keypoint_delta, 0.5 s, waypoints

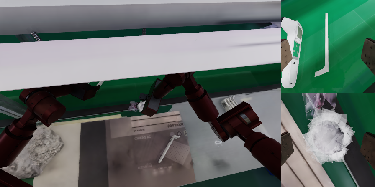R 77 602 236, -19 98 6, 33 1 94, 74. L -195 577 325, 28 77 58, 91 0 -42, 74. Base. Head -10 64. Camera 655, 7 89 44, 100 -8 0

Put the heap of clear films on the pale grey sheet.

R497525501503502497507501505 L500500500504500498496500502 B500500500 E500500
